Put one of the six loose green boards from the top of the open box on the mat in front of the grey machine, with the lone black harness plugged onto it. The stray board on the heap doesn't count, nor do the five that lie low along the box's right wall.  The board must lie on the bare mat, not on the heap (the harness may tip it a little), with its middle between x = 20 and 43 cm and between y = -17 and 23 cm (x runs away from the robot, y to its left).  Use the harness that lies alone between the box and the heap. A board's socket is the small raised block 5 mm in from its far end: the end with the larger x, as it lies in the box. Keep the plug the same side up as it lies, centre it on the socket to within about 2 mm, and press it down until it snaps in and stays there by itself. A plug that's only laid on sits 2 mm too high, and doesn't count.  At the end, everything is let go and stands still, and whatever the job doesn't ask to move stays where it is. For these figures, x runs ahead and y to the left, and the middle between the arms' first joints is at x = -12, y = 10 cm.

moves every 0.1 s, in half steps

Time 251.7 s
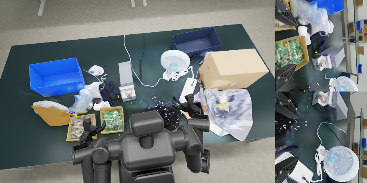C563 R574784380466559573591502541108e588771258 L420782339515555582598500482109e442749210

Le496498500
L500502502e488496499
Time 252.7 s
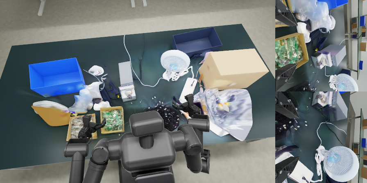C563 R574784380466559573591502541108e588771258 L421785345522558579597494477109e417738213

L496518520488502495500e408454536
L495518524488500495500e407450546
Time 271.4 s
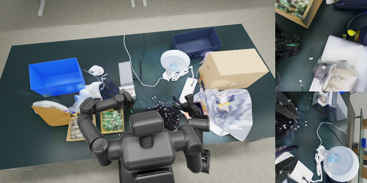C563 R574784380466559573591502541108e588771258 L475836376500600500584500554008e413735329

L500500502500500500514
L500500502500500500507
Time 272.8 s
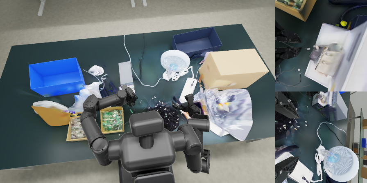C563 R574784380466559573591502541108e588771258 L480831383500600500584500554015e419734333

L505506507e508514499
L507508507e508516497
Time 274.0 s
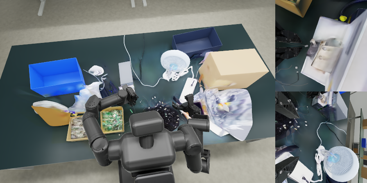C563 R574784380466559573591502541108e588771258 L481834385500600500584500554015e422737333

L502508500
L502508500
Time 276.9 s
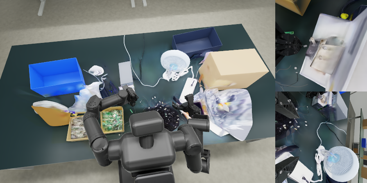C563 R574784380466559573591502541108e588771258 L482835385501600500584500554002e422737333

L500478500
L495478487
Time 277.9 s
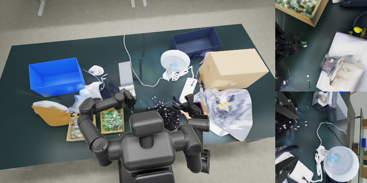C563 R574784380466559573591502541108e588771258 L480831372505600494584500554002e413736328

L496500485
L497500488
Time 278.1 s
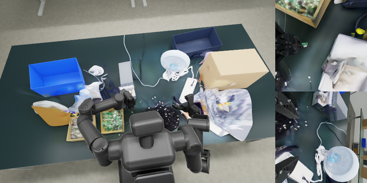C563 R574784380466559573591502541108e588771258 L480831371505600493584499554002e412736328

L497500492
L495502491
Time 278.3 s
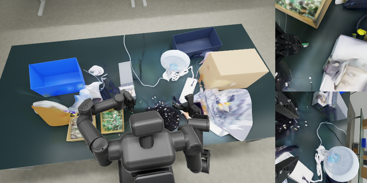C563 R574784380466559573591502541108e588771258 L480831370505600493584499554002e412736327

L495504493
L495506491
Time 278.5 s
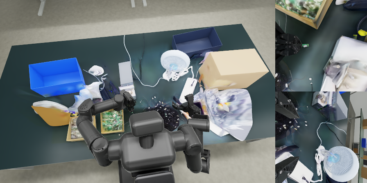C563 R574784380466559573591502541108e588771258 L479831369505600493584500554002e411736327

L497506494
L496504496
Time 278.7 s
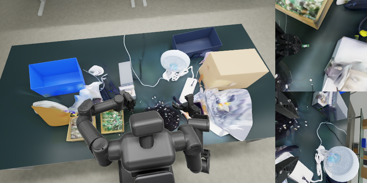C563 R574784380466559573591502541108e588771258 L479832369505600493584500554002e411737327

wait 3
L498502502
L498504504
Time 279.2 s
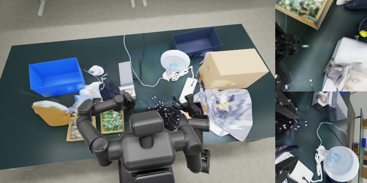C563 R574784380466559573591502541108e588771258 L479832369505600494584500554002e411737327

L498506504
L500506500
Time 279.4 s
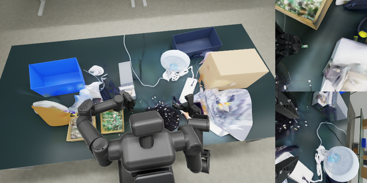C563 R574784380466559573591502541108e588771258 L478833369505600494584500555002e411737327

L502506498
L502506500
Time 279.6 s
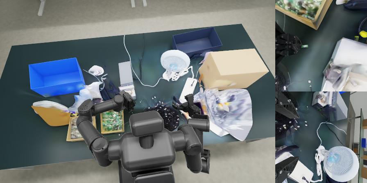C563 R574784380466559573591502541108e588771258 L478833369505600494584500555002e411737327

L502506500
L502504500
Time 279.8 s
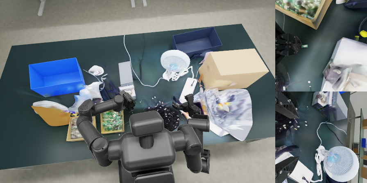C563 R574784380466559573591502541108e588771258 L478834369505600494584500555002e411737327

hold
L502502500
L502504500
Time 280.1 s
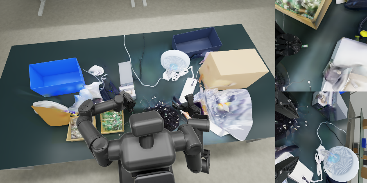C563 R574784380466559573591502541108e588771258 L478834369505600494584500555002e411737327

L502504500
L502504500
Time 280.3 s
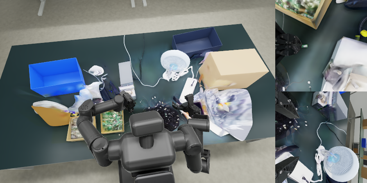C563 R574784380466559573591502541108e588771258 L479835369505600494584500555002e412738327

hold
L502504500
L500504500
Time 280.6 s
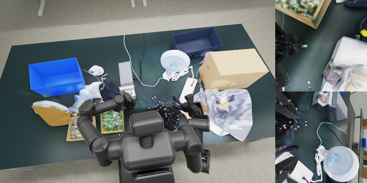C563 R574784380466559573591502541108e588771258 L479835369505600494584500555002e412738327

L500500500
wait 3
L500498500
L500494500
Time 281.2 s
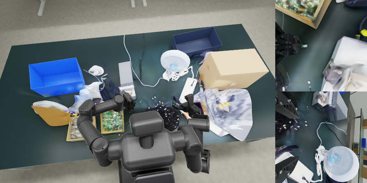C563 R574784380466559573591502541108e588771258 L479835369505600494584500554002e412738327

L500492498
L500490500
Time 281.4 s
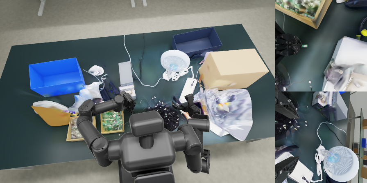C563 R574784380466559573591502541108e588771258 L479834369505600494584500554002e411738327

L500492500
L500494502
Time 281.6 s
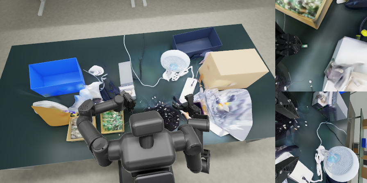C563 R574784380466559573591502541108e588771258 L479834369505600494584500554002e411737327

hold
hold
hold
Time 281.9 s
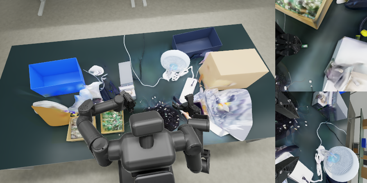C563 R574784380466559573591502541108e588771258 L479834369505600494584500554002e411737327

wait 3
L500502500
L500506500
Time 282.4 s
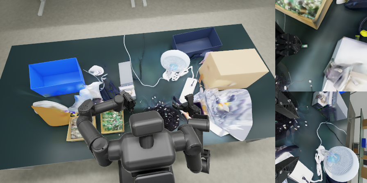C563 R574784380466559573591502541108e588771258 L479833369505600494584500554002e411737327

L500508500
L502508498
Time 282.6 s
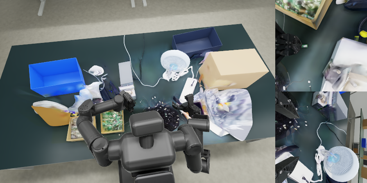C563 R574784380466559573591502541108e588771258 L478834369505600494584500555002e411737327

L502506498500502500514
L502504498500502500513
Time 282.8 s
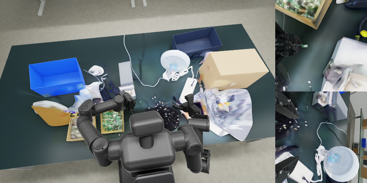C563 R574784380466559573591502541108e588771258 L479834369505600493584500555004e411737327

L502500498500500500510
L502496498
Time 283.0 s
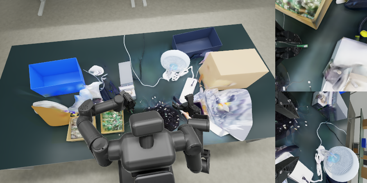C563 R574784380466559573591502541108e588771258 L479834369505600493584500555014e411737327

L502490498
L502486500
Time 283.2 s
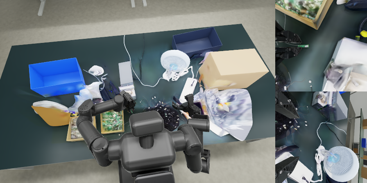C563 R574784380466559573591502541108e588771258 L479833369505600493584500555014e411737327

L502478500500500500540
L504474496500500500540
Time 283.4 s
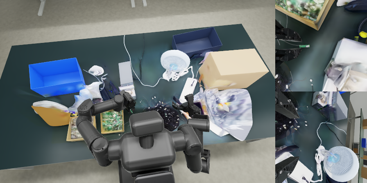C563 R574784380466559573591502541108e588771258 L479831368504600493584500555033e410736327

L509462493500500500536
L512454485500502500518
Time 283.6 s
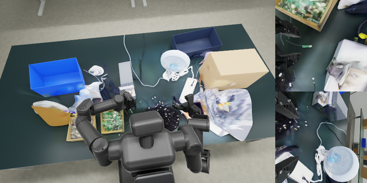C563 R574784380466559573591502541108e588771258 L480827367504600493584501555055e409735327

L518442482502502498508
L521436476
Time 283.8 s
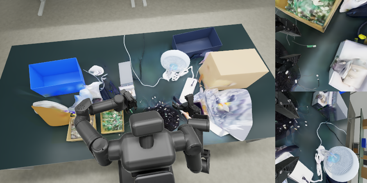C563 R574784380466559573591502541108e588771258 L481820365504600493584500555060e408733326

L514460485
L506488497
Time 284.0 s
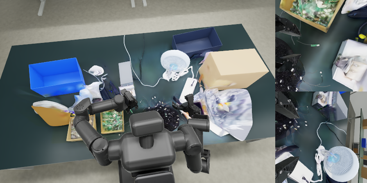C563 R574784380466559573591502541108e588771258 L483817364505600494584499554060e407732326

hold
hold
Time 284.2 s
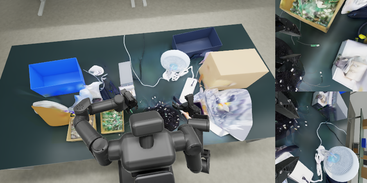C563 R574784380466559573591502541108e588771258 L483817364505600494584499554060e407732326

hold
hold
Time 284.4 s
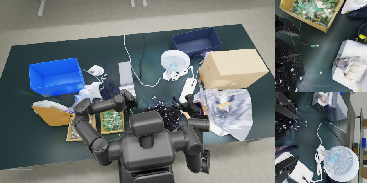C563 R574784380466559573591502541108e588771258 L483817364505600494584499554060e407732326

hold
hold
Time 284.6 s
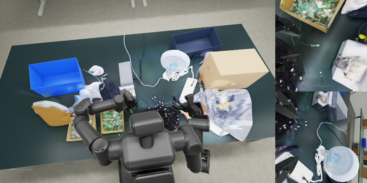C563 R574784380466559573591502541108e588771258 L483817364505600494584499554060e407732326

hold
hold
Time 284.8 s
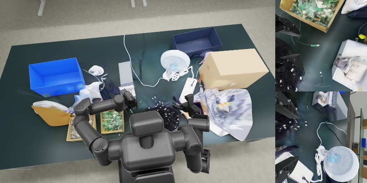C563 R574784380466559573591502541108e588771258 L483817364505600494584499554060e407732326

hold
hold
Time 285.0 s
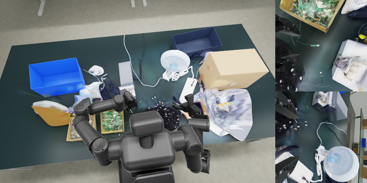C563 R574784380466559573591502541108e588771258 L483817364505600494584499554060e407732326

hold
hold
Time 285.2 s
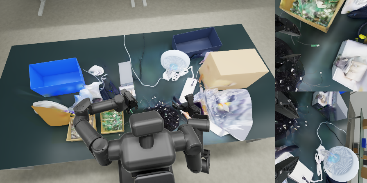C563 R574784380466559573591502541108e588771258 L483817364505600494584499554060e407732326

done
